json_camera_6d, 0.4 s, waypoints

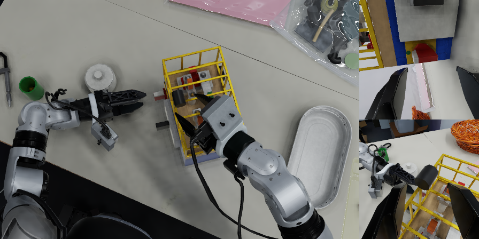R 18 -20 747, -66 -56 50, 71 -68 19, 44. L -86 -41 930, 95 -18 26, -20 30 93, 53. Camera 940, 0 -26 -97
{"right": {"position": [0.018, -0.020, 0.747], "rotation": [-0.232, -0.478, -0.847, 0.711, -0.678, 0.188], "gripper": 0.044}, "left": {"position": [-0.086, -0.041, 0.930], "rotation": [0.247, 0.935, -0.253, -0.196, 0.304, 0.932], "gripper": 0.053}}

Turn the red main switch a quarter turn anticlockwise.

{"right": {"position": [0.017, -0.020, 0.747], "rotation": [-0.232, -0.478, -0.847, 0.711, -0.678, 0.188], "gripper": 0.043}, "left": {"position": [-0.084, -0.044, 0.926], "rotation": [0.246, 0.937, -0.247, -0.185, 0.296, 0.937], "gripper": 0.052}}
